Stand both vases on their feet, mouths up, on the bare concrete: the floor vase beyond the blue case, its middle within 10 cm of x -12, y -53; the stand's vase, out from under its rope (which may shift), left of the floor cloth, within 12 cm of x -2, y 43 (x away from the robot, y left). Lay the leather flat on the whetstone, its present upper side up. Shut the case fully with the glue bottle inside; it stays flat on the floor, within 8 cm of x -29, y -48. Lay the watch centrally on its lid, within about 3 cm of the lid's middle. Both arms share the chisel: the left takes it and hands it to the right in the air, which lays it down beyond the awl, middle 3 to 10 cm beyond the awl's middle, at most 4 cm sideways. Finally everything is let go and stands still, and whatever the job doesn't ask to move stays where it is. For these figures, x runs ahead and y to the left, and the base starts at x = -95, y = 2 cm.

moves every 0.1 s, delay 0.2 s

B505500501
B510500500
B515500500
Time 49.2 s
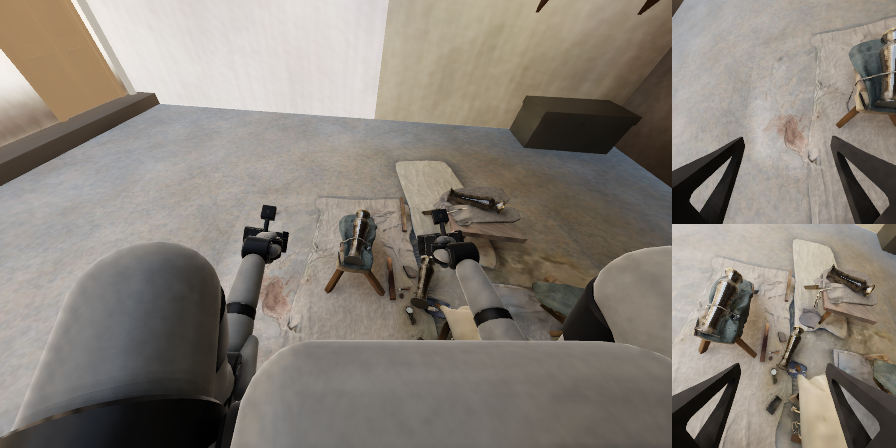C545 R587652387513565575598480500090e576600269 L443651386484566574598522503090e457599269

B518501500
B520501500
B520501500
B520501499
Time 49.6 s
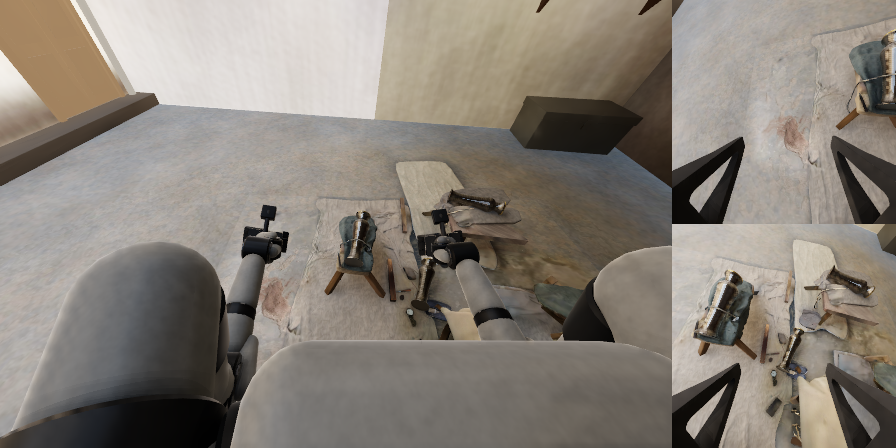C545 R587653388514565575598480499090e575601270 L442652388484566574598522502090e455600271

B520501499
B520501500
B519501500
B519501500
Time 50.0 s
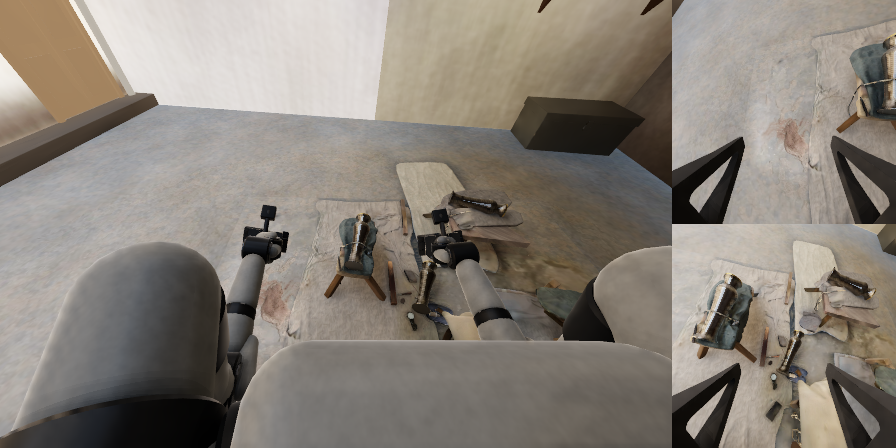C546 R586653385514565575598480499090e574601267 L442652386485566574598522501090e454600269

B519502500
B520502499
B520502499
B520502500
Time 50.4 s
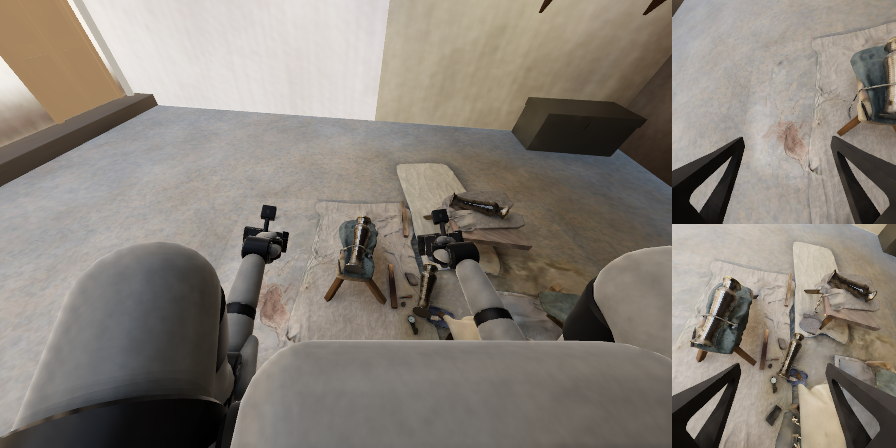C546 R586660382514565575598480499090e574608264 L442659383484566574598522501090e455607266

B520501500
B519501499
B519501499
B519502500
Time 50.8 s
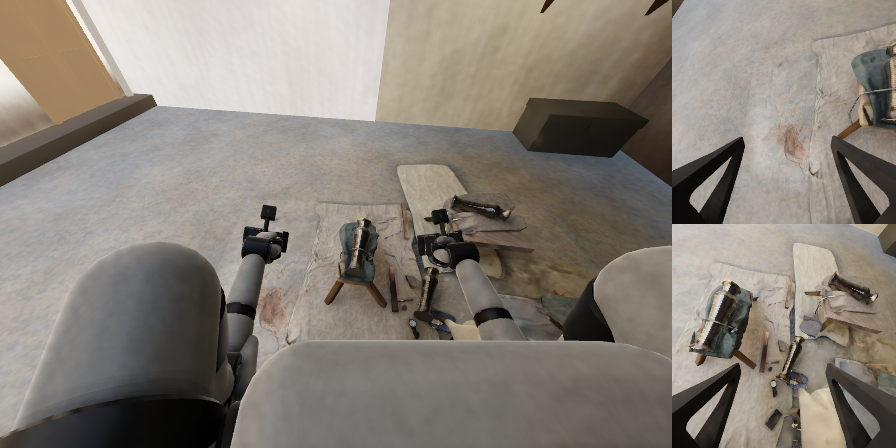C545 R588654390514565575598480499090e576601272 L443652391484566574598522501090e457601274

B520502500
B520502500
B520502499
B520501499
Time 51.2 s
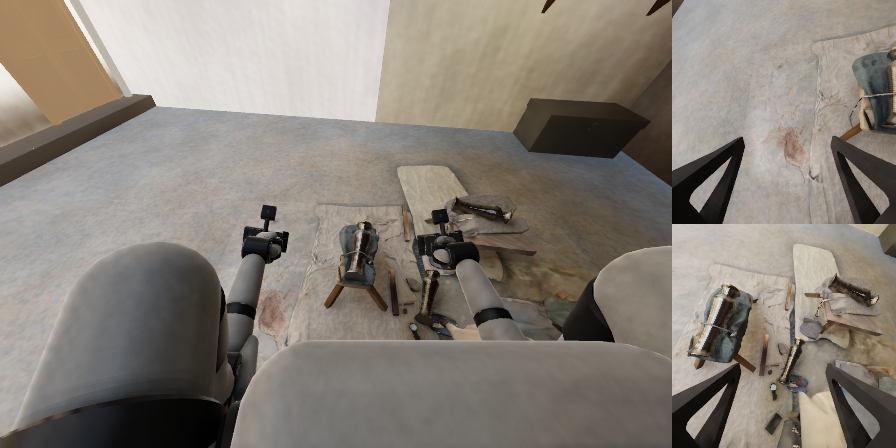C546 R588657386514565575598480499090e576604268 L444655387484566574598522502090e457604269

B520501500
B519501500
B519501499
B519502499
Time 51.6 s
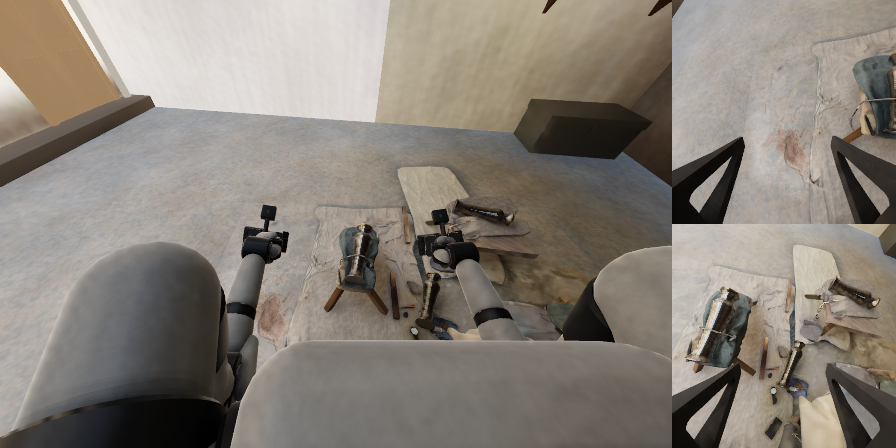C545 R589656385514565575598480500090e578603267 L445654386484566574598522502090e458603268

B520502500
B520502500
B520502500
B520501499
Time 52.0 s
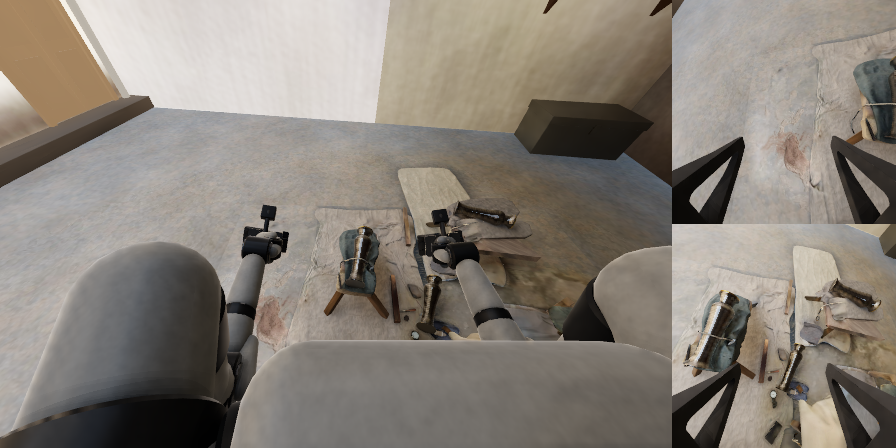C545 R586655386514565575598480499090e574602268 L442653387485566574598522501090e455602270

B519501499
B519501500
B519502500
B520502499
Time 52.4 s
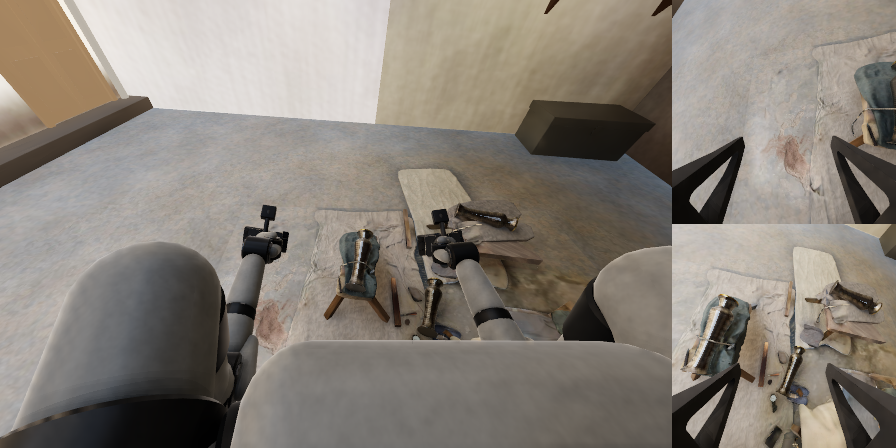C546 R583656384514565575598480499090e570604267 L439655386485566574598522501090e451603269

B520502499
B520501499
B520501500
B520501500
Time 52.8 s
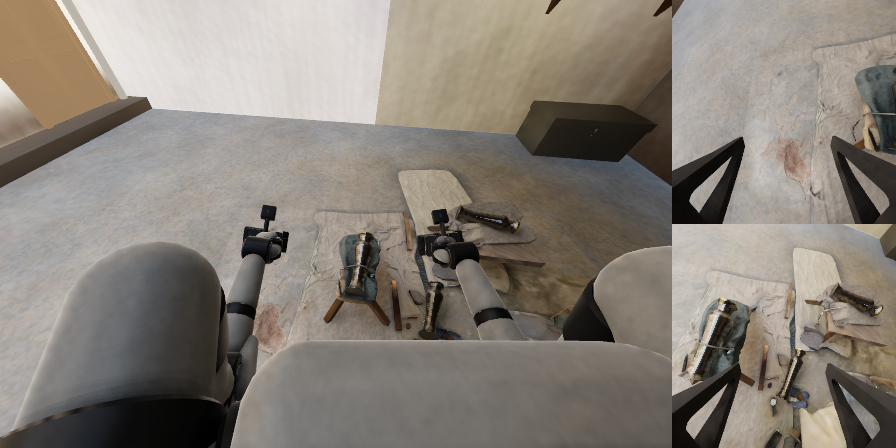C546 R588657382514565575598480500090e577604264 L444655382484566574598522502090e457604265

B520501500
B519502499
B519502499
B519502499
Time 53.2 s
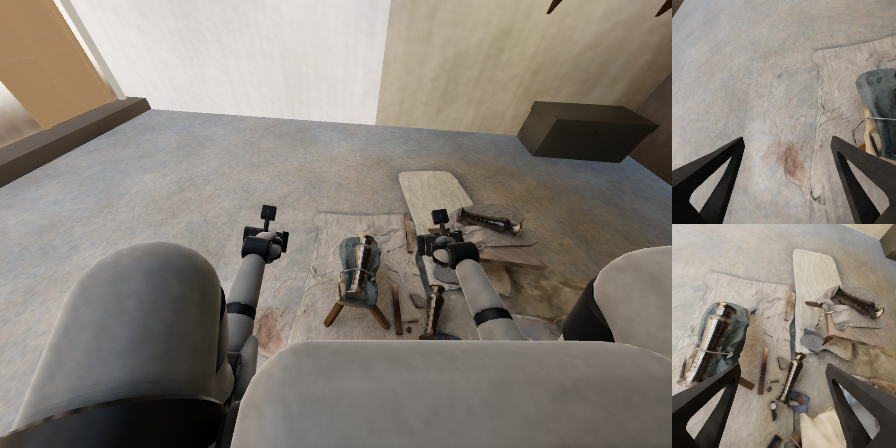C546 R588656386513565575598480500090e576604268 L443655386484566574598522502090e457603269

B519502500
B520501500
B520501499
B520501499
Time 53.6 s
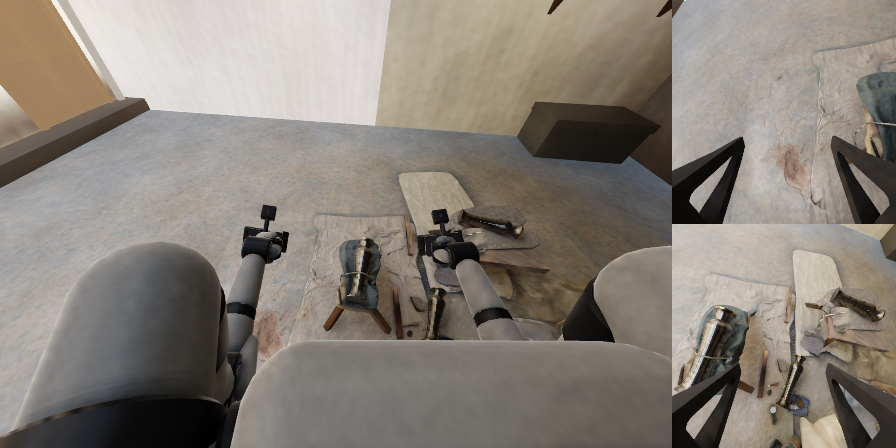C546 R586656387513565575598480500090e575603269 L442654386484566574598522503090e456603269

B520501500
B520502500
B520502499
B519502499
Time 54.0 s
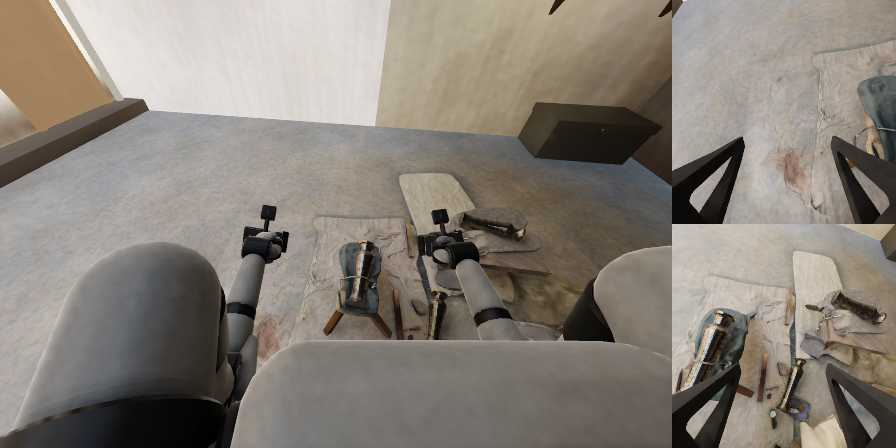C545 R589657385514565575598480500090e577604268 L444655386484566574598522502090e458604269

B519502500
B519501500
B520501499
B520501500
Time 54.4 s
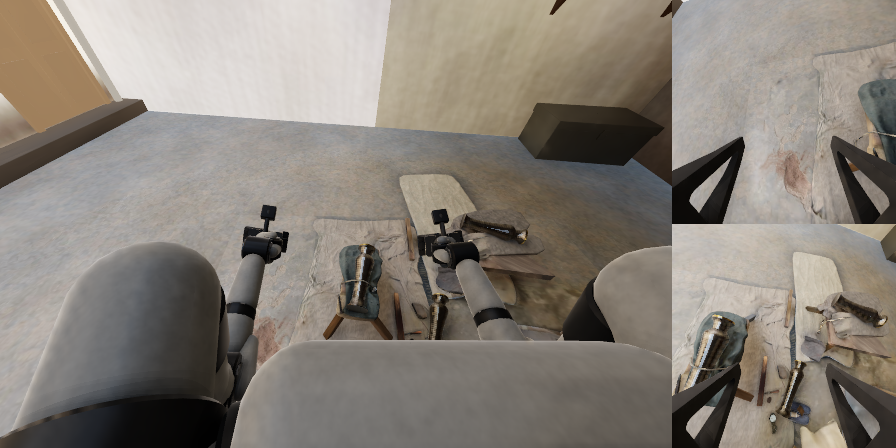C546 R588658387513565575598480500090e577605269 L444656387484566574598522502090e458605270

B520501500
B520502499
B519502499
B519502499
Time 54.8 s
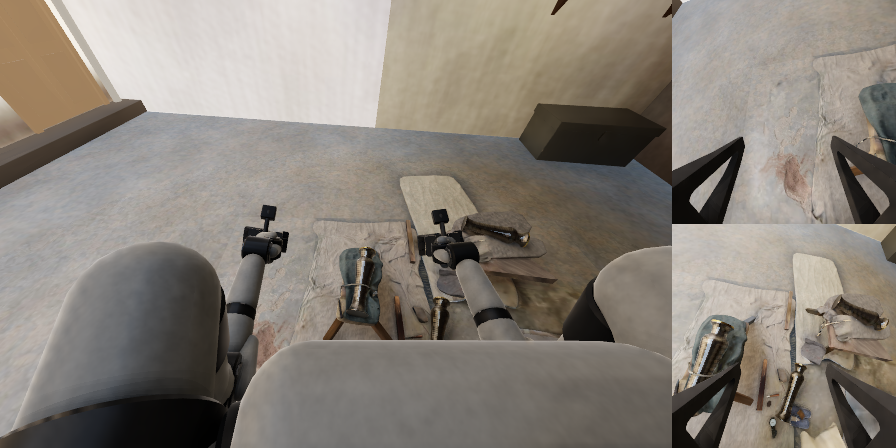C545 R586655386514565575598480499090e574603269 L441654387484566574598522501090e454602270

B519501500
B520501500
B520501499
B520501499
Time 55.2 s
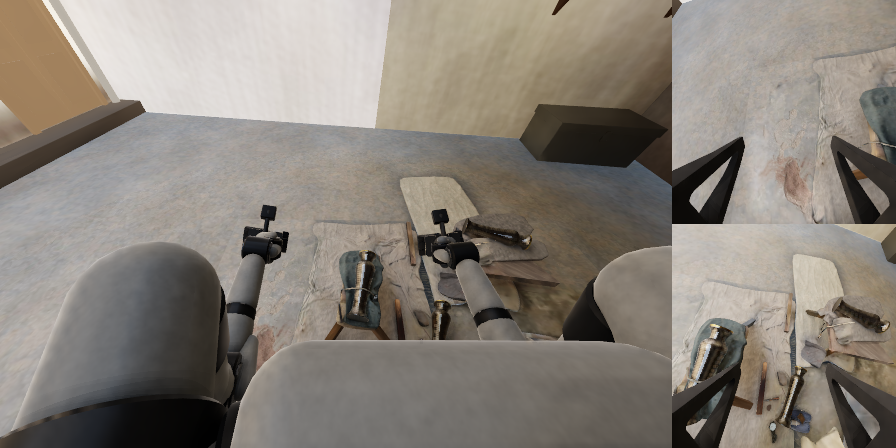C545 R587658385515565575598480498090e573605268 L442656388485566574598522500090e454605271

B520502500
B520502500
B519502500
B519502499
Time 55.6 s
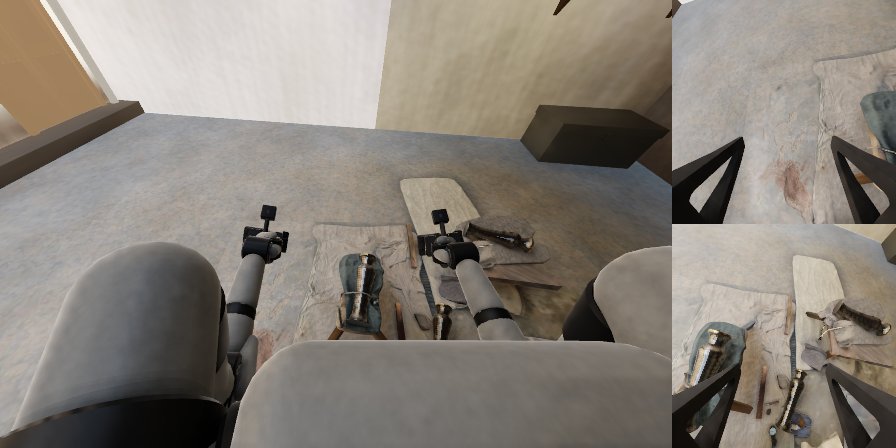C546 R587656387513565575598480500090e576604269 L442655386483566574598522503090e457603269

B519501499
B520501499
B520501500
B520501500
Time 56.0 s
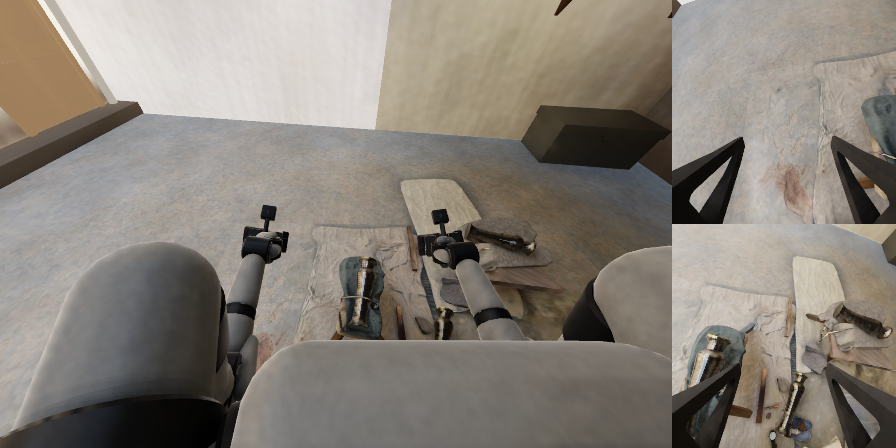C547 R587659381514565575598480499090e575606263 L443657382484566574598522501090e456606265

B520501499
B519502500
B519502500
B519502499
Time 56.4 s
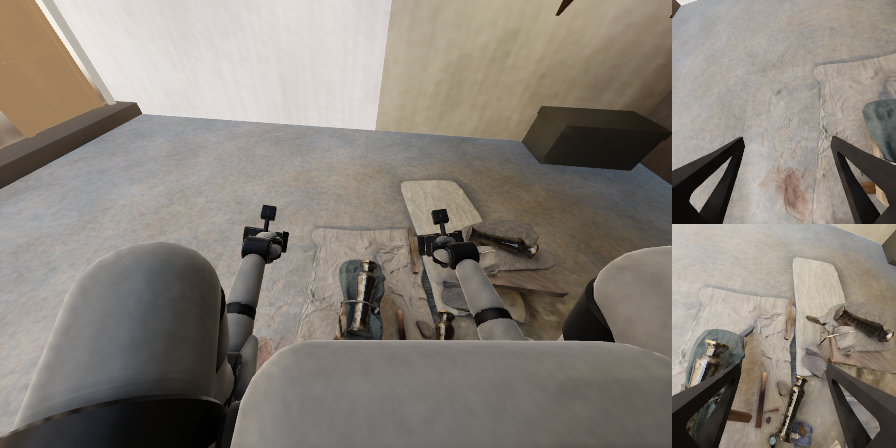C545 R587653388513565575598480500090e576600270 L443651388484566574598522502090e457600271

B520501499
B520501499
B520501500
B520501500
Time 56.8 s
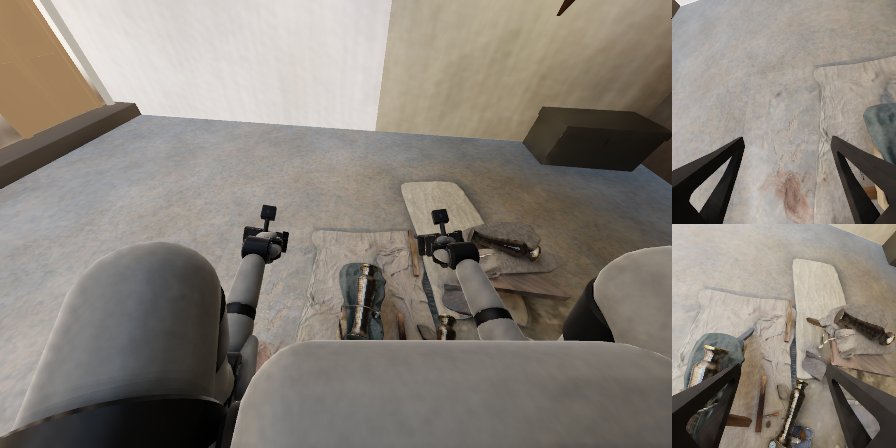C546 R587655385515565575598480498090e573602267 L442653387485566574598522501090e454602270

B520501500
B519502500
B519502499
B519502499
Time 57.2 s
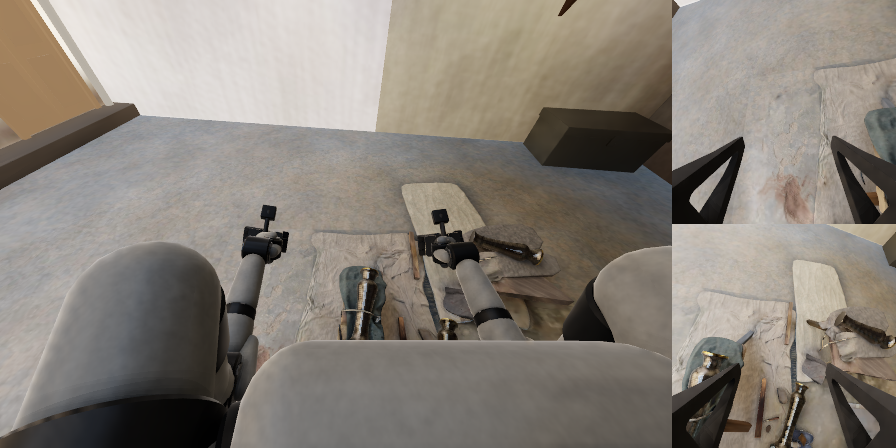C546 R586657382515565575598480497090e571605265 L441655386486566574598522500090e452604269

B519501500
B520501500
B515501500
B510501500
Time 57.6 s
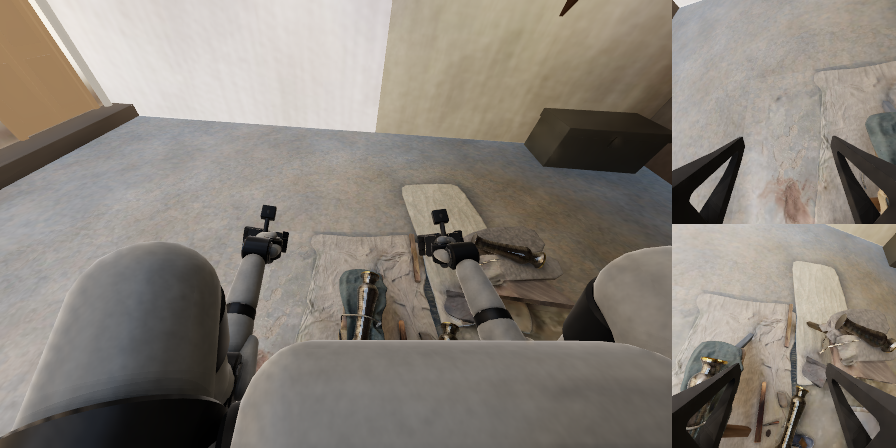C546 R585657383514565575598480499090e573605265 L441656384485566574598522501090e454605267

B505501499
hold
hold
hold
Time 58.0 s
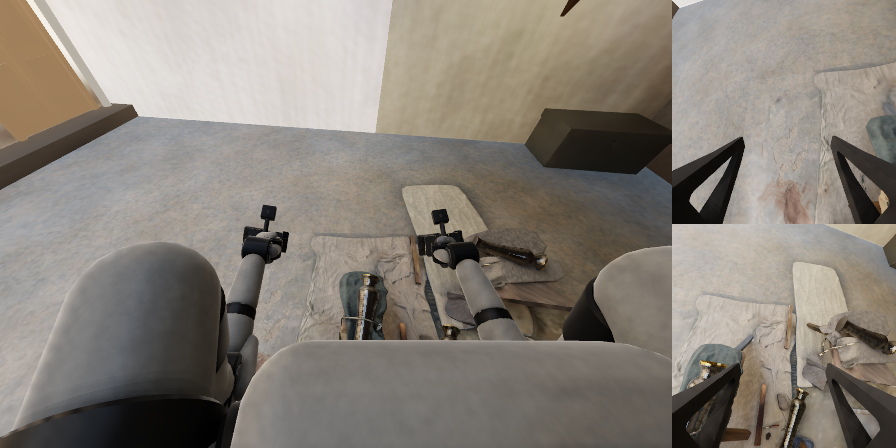C546 R589657383514565575598480500090e577605265 L444655384484566574598522502090e458604266

R496504495500499503495 L506509492498500498495
R491508490500498505495 L512518484496499496495
R489512486500498507490 L517526477494499495490
R489514484501498508490 L520528475494499494490
R489513485501497508490 L520526477495499494490
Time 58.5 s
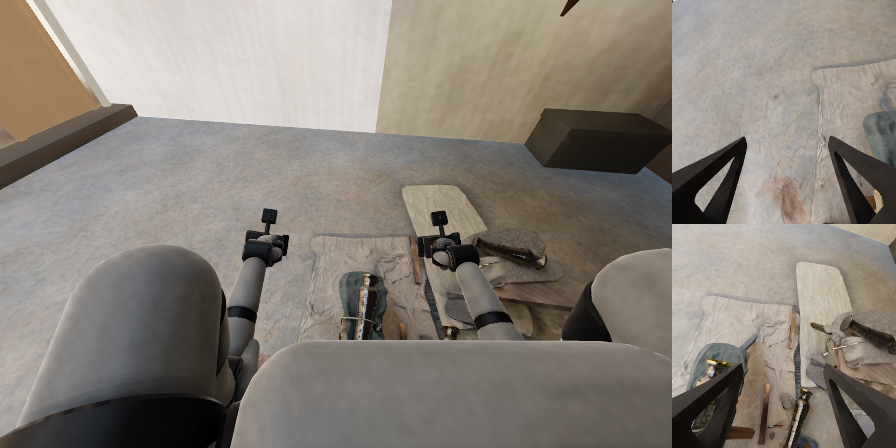C546 R586658381510565575599484501083e577605263 L446659380485568572598519502082e458605265

R494508491500498505490 L512515487497499497490e514507492
R494507491500498505490 L513515486497499497490e516507492
R491507489501498507490 L517519482496499495490
R489511485501497509490 L518525477494499494490
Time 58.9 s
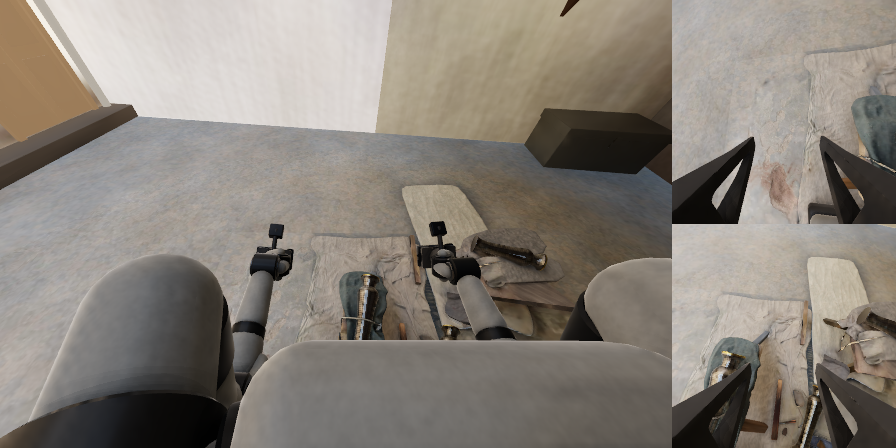C546 R582663376502566575600492504065e576607258 L452668372489574567599514502065e462608260

R493511488500498506490 L513518484496499496490
R494509489501498505490 L514517485496499496490
R490508489502498507490 L517521482496499495490
R489511485501498508493 L521527476494499494490
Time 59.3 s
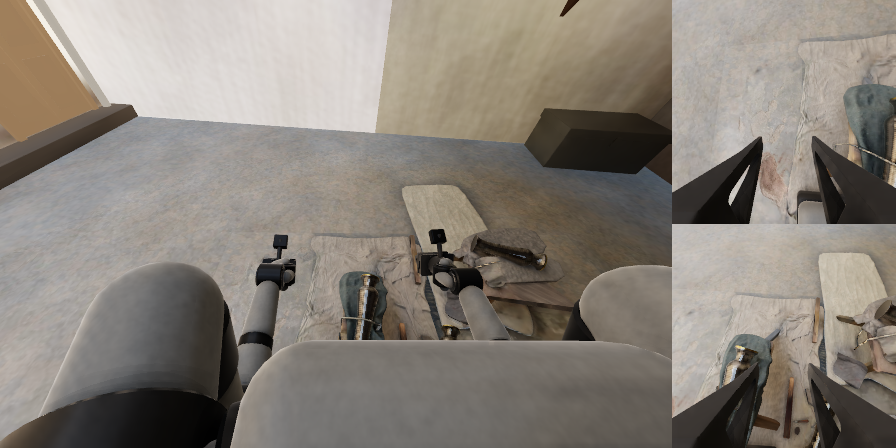C546 R578667372494565576600502507049e576609254 L457675366491578563600509503048e466610257

R493510488500498505500 L514521482495500496490
R493508489500498505500 L514518484496500496490
R491507489501498507500 L516520482496499495493e514503493
R489510486501497509500 L521527476494499494500e517504491
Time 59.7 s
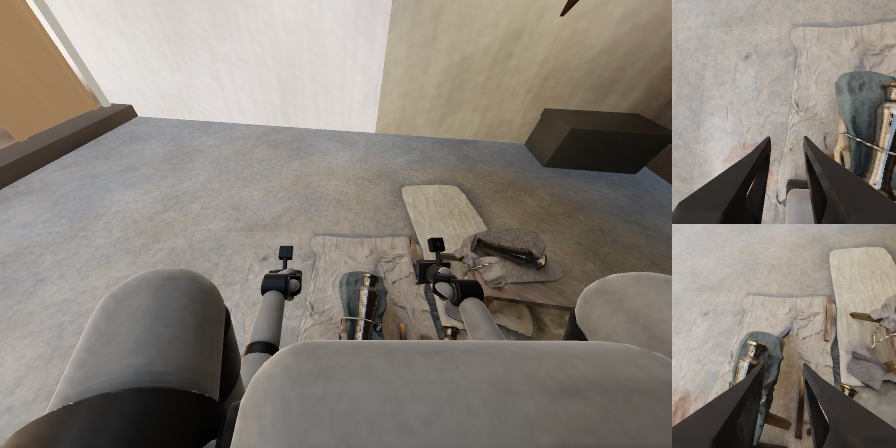C546 R574671367485563576599511510040e575610249 L462683359496582558600503503029e470611253

R493510488500498506500 L515521481495499495500
R494509489500499505500 L511518483496499496500
R491510487501498507500 L513521482496499496500
R489513483501497508500 L519527476494499494500
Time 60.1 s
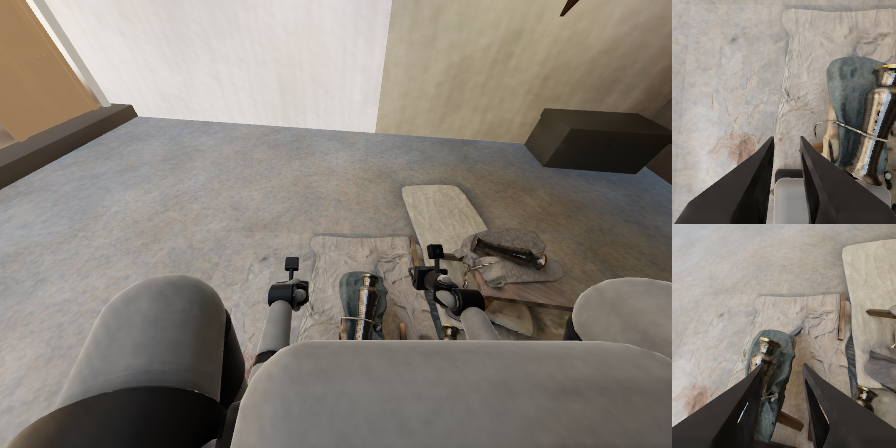C546 R570673363478561576597519513040e575610246 L469690352500585553600497504026e473612251

R494512487499498505500 L514520482495499496500
R494511488499499505500 L515517485496499495500
R491509488501498507500 L517519484496499495500
R489513484501497509500 L520525478495499494500
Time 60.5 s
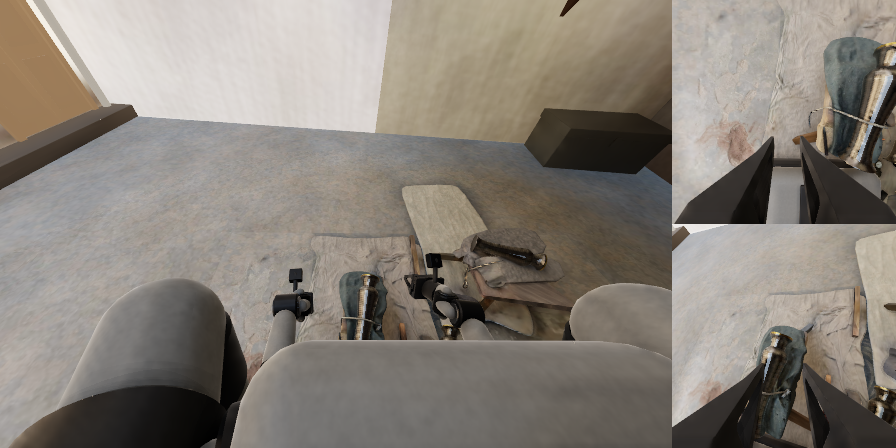C546 R566677358471559576595527516040e574611243 L473698344504588547600493505026e475612250

R494512486499499506500 L514518483497499495500
R494510488500499505500 L514517484497499495500
R491509488501498507500 L516520483496499495500
R489511485501497509500 L520525478494499494500
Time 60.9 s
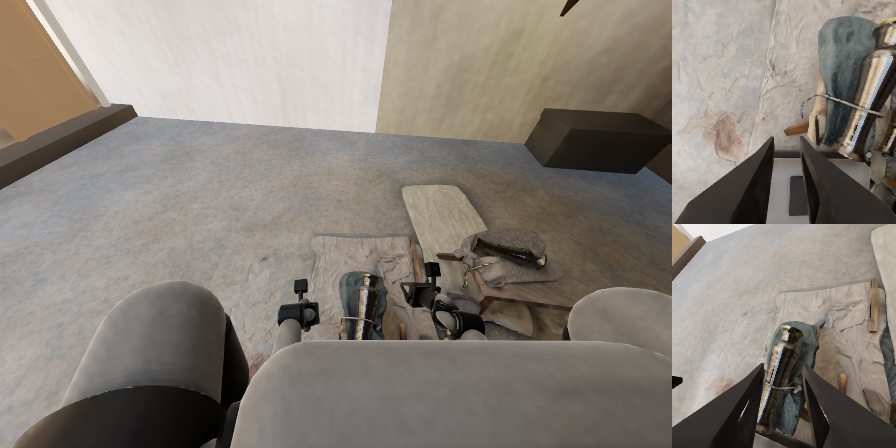C546 R562681353463555575592535519040e573611240 L479706337508590542599488507026e478612249

R493510488500499506500 L513516486496499495500
R494510489500499505500 L513516488497499496500
R491509488501498507500 L517520487497499495500
R488511486500498509500 L522526481495499494500
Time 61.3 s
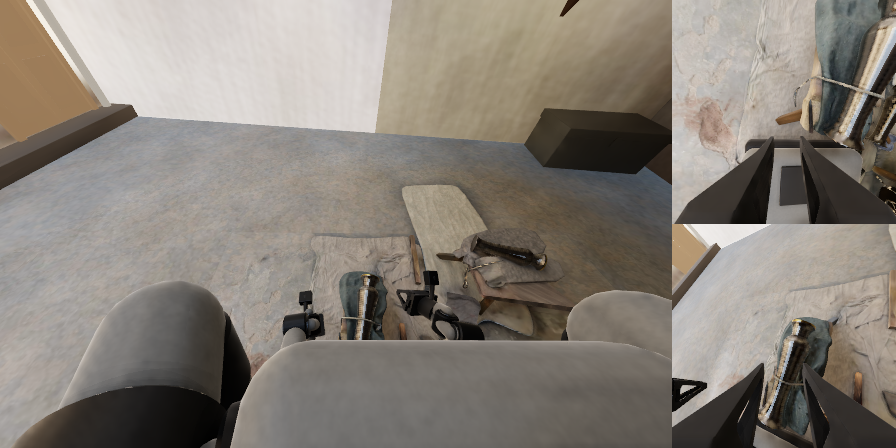C546 R559685349456551574588543522040e573611238 L484714330513592536598483509026e479612250

R492508489500499506500 L514516488497499496500
R492508489501499506500 L513516495499499498500
R489509487501498508500 L517521499499499498500
R488513484500498508500 L523524493497500496500
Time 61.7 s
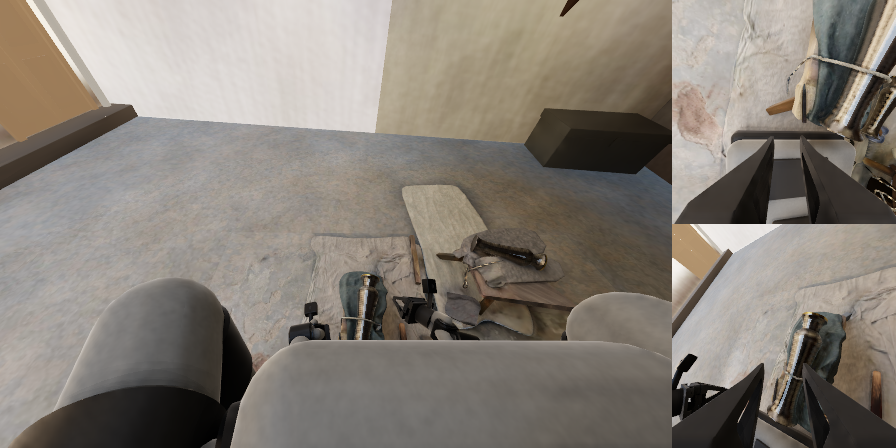C546 R555688344450547573583550525040e572611238 L490723324517593532597478511026e481611255

R489511486501498508500 L523521499499501497500
R489508488501498507500 L521515509501501498500
R491510490500498506500 L520516512502500498500
R493513489499498505500 L513519502
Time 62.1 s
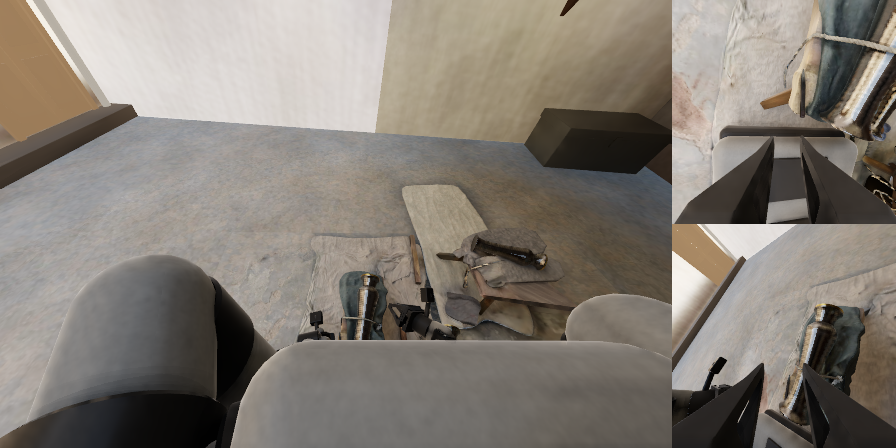C546 R548692341444540572577558527040e567613238 L494733322519594528596476512026e480609272

R495511491499499503500 L507516497
R496509493500499502500 L507513498
R497506495500499502500 L507511500
R497506495500499503500 L507510501
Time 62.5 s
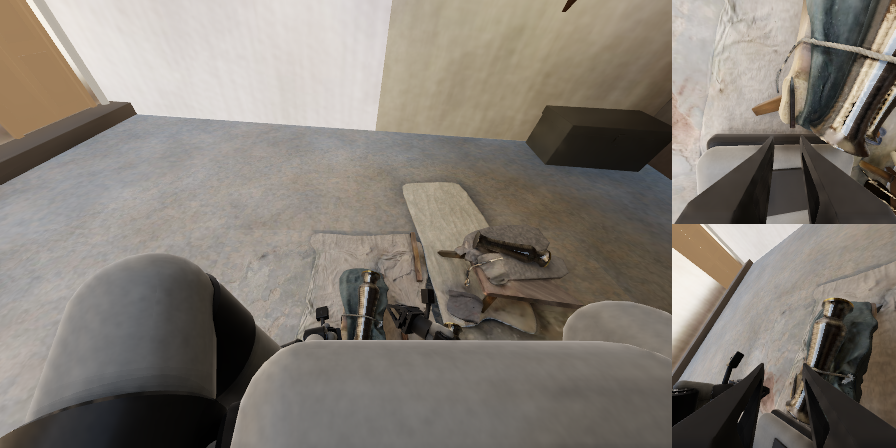C546 R548682337441537572573562529040e570607232 L500725323521593529596475512026e484602271

R497506495499499503500 L506510500
R497506495 L506509500
R498505496500499502500 L507509500
R499506496 L506508499499500499500
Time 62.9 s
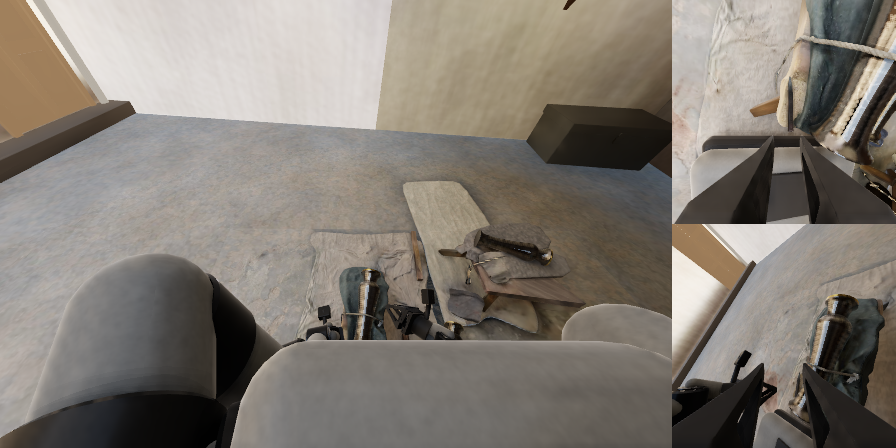C546 R546681336438535570571564530040e571609230 L502727323521593530596475513026e485604271

R499505496 L504506498
R500503497 L503504498
R501501498 L503502498
R501501499 L504501500e500503497
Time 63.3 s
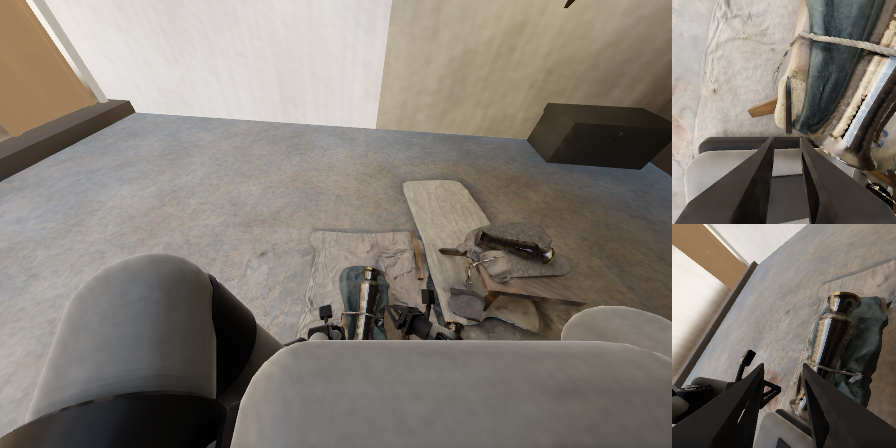C546 R545681335438535571570564530040e570609229 L502727323521593529596475512026e485604271

R501502499 L503501501
R501502498 L503501501
R500502499 L504501500e498504497
R501502498 L504501500e497504496
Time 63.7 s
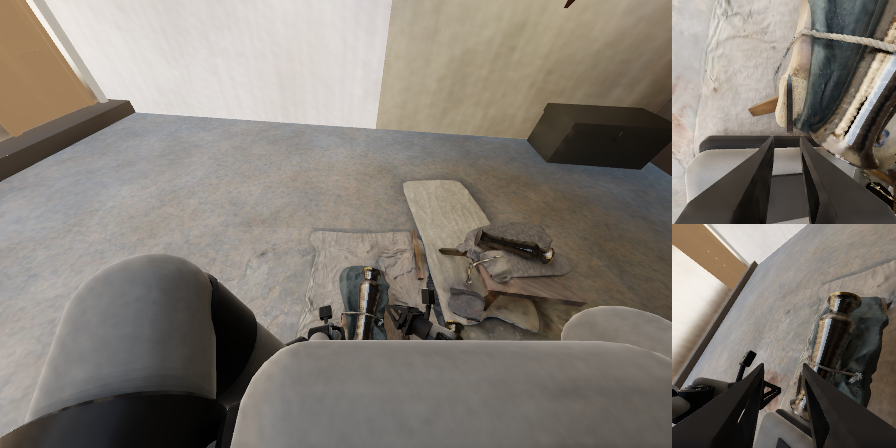C546 R542683337438534570570565530040e567611231 L499729324521594529596475513026e483606273

R501501499 L504501500e497504497
R501502499 L503501501e496504497
R501502498 L503501501e496504497
R501502499 L504500501e496504497
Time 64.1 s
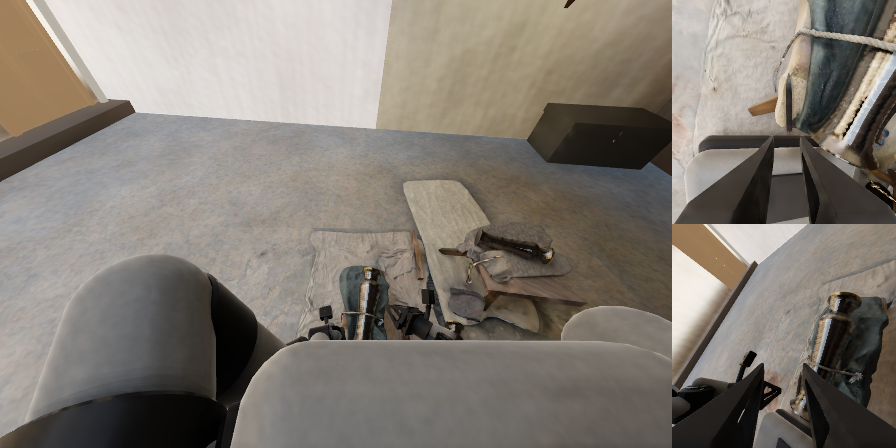C546 R542683336438534570570565530040e567611231 L500729324521594528596475513026e483606273

R501502499 L504500501e495504496
R501501499 L502501501e494504496
L497502498e494504497
R501502499 L497502498e494504497
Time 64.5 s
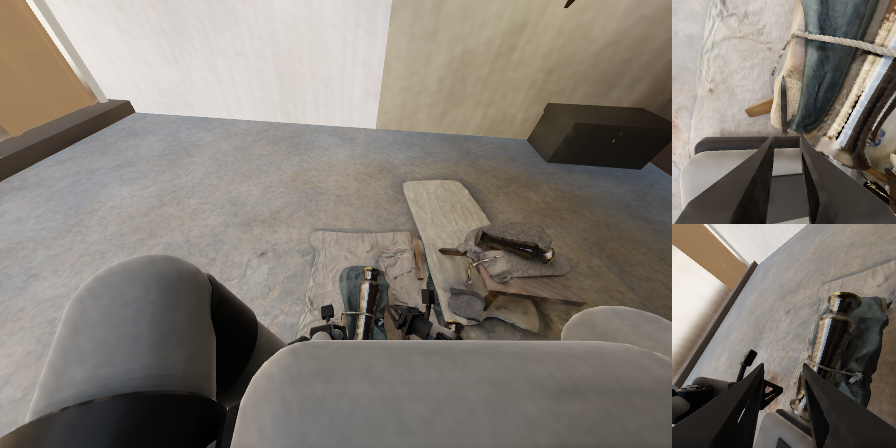C546 R542683336438534570570565530040e567611231 L501728325522593529596473513026e483606273

R501502499 L499502499
R501502499 L496503498
R501501499 L498502499
Le498504497
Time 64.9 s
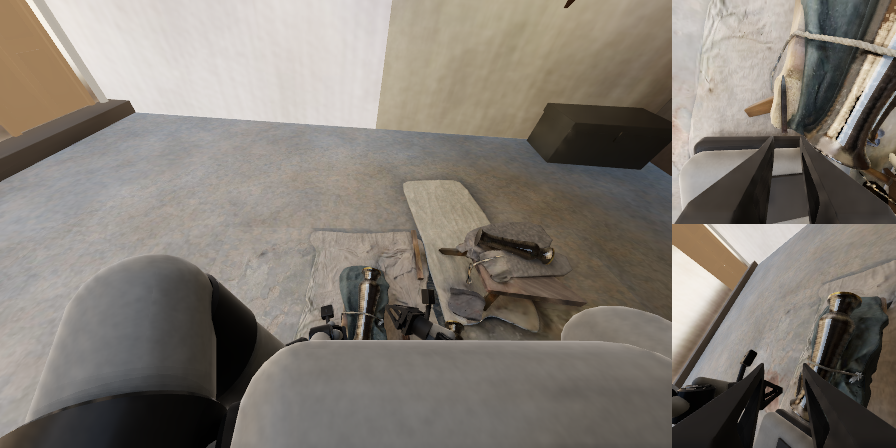C546 R542683336438534570570565530040e567611231 L501729325522593529596473513026e483606273

Le498504497
R501502499
R501502499 L502502499
L502501499
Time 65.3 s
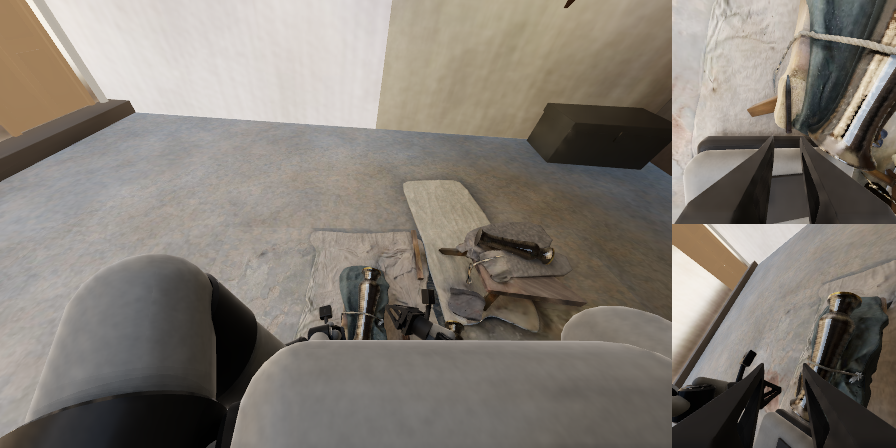C546 R542683336438534570570565530040e568611231 L500729325521593529596474513026e483606273

L506512499501500500500
L505514500
R501505499 L505522498e510518504
R502508497 L507518500e510515505
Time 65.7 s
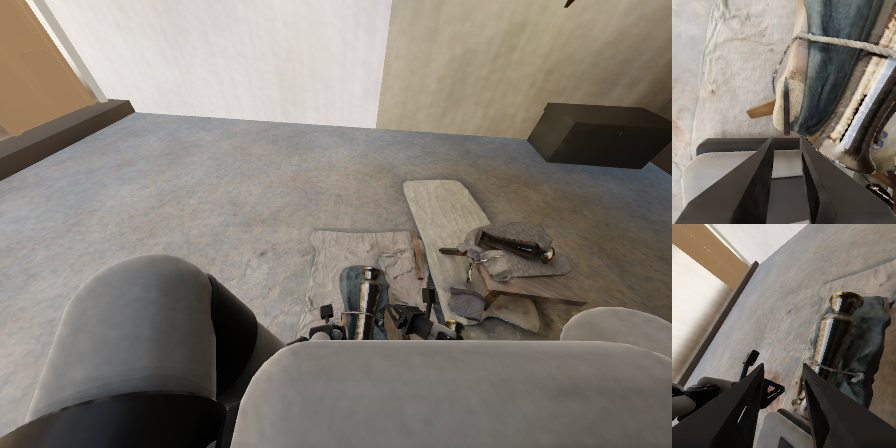C546 R542681337437533570569565531040e568611230 L500729325521593530596474513026e483606273

R502508498 L511511503
R502507499 L512514504
R502504499 L509519505
R502506500 L508522503500500499500
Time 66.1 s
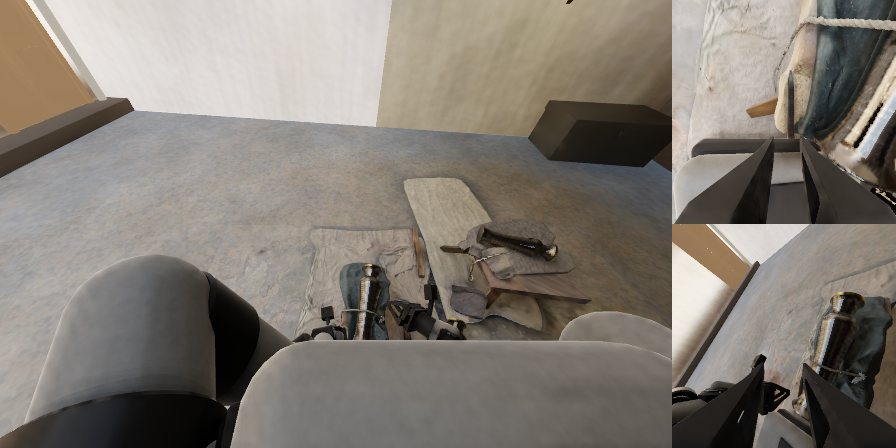C545 R547677335437534570569566531040e574613225 L507732323520593529596475513026e491608273

R502510497 L506521503
R502509497 L506517504
R502507499 L505514503
R502507500 L504509502
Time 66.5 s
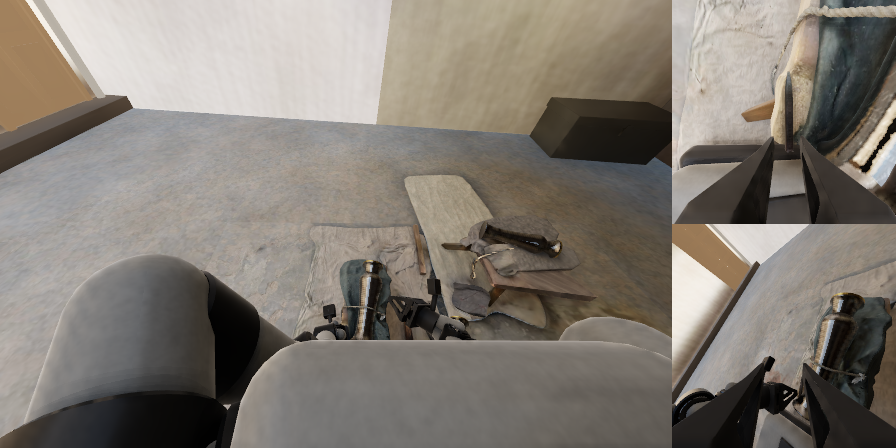C546 R547667337436533569569565532040e577609225 L509728326521593530596474514026e493605275

R501506499 L503508501
R502504499 L503507502
R502504500 L504509502
R502505499 L503510501
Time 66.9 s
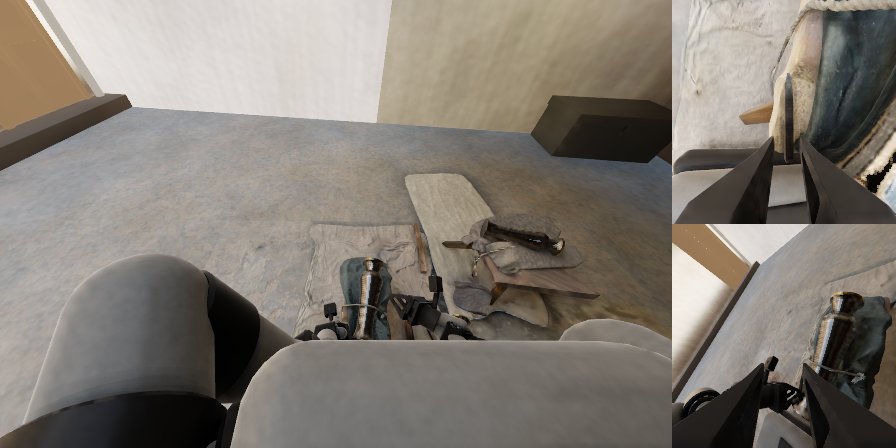C546 R543665333437533570569565531040e571609220 L506728324522593530596474513026e488605273

R502505499 L502509500
R502505499 L501506499
R502505499 L501504499
R501504499 L500503498
